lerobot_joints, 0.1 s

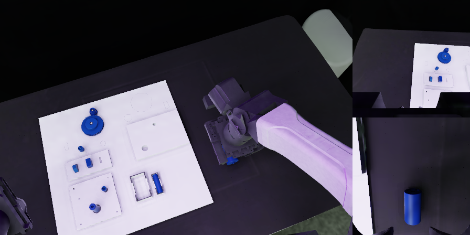R joints 8 100 71 -53 3 12, 300 -206 56, 16 -2 -99, -7 -100 1, 59. L joints 0 73 71 -41 -1 0, 340 253 215, 74 1 -68, 1 -100 0, 25. Camera 157 10 761, 39 -16 -91, -40 -92 -1
{"right_j1.pos": 8.1, "right_j2.pos": 99.5, "right_j3.pos": 71.2, "right_j4.pos": -52.5, "right_j5.pos": 2.6, "right_j6.pos": 12.1, "right_grip.pos": 79, "left_j1.pos": -0.4, "left_j2.pos": 73.3, "left_j3.pos": 71.4, "left_j4.pos": -40.7, "left_j5.pos": -1.1, "left_j6.pos": -0.4, "left_grip.pos": 34}

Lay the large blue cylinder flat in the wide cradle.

{"right_j1.pos": 7.7, "right_j2.pos": 97.6, "right_j3.pos": 70.0, "right_j4.pos": -50.7, "right_j5.pos": 2.3, "right_j6.pos": 11.8, "right_grip.pos": 79, "left_j1.pos": -0.4, "left_j2.pos": 73.3, "left_j3.pos": 71.4, "left_j4.pos": -40.7, "left_j5.pos": -1.1, "left_j6.pos": -0.4, "left_grip.pos": 35}
